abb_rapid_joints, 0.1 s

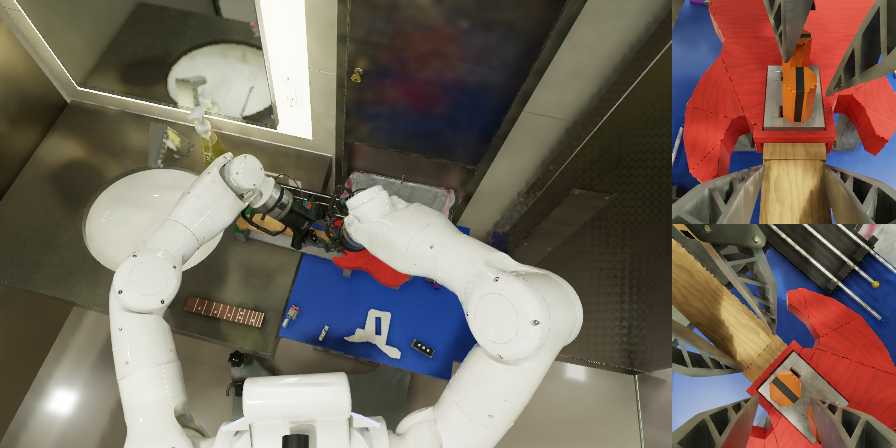R joints -125 71 118 -104 156 38 -12, 472 -88 129, 28 13 -95, 44 -90 0, 26. L joints -7 -72 29 -51 -70 -5 -72, 494 -46 83, -21 -68 -70, -96 29 0, 35. Camera 40 -39 1083, 44 -2 -90, -2 -100 1
T_ROB_R: MoveAbsJ [-125.4,71.3,118.5,-103.7,156.4,37.6,-11.9], vmax, fine, tool0;
T_ROB_R: g_MoveTo 25.9;
T_ROB_L: MoveAbsJ [-7.3,-71.5,29.4,-50.6,-69.6,-5.0,-72.1], vmax, fine, tool0;
T_ROB_L: g_MoveTo 35.3;

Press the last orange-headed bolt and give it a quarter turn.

T_ROB_R: MoveAbsJ [-123.3,70.4,118.6,-102.1,156.1,43.3,-10.3], vmax, fine, tool0;
T_ROB_L: g_MoveTo 0.0;
